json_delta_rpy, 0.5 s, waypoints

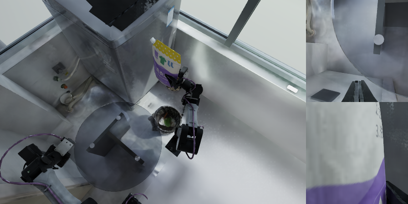R 256 -459 364, 98 5 19, 5 -100 0, 48. L 427 196 249, 28 -39 -88, -96 -8 -27, 0. Camera 11 -11 1116, 25 -31 -92, -78 -63 0

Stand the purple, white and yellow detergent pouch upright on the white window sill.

{"right": {"position": {"x": -36.6, "y": -203.3, "z": 33.0}, "rotation": {"roll": 1.6, "pitch": -4.1, "yaw": -17.0}, "grip": 0.10}, "left": {"position": {"x": 0.0, "y": 0.2, "z": -0.1}, "rotation": {"roll": 0.1, "pitch": 0.0, "yaw": -0.1}}}
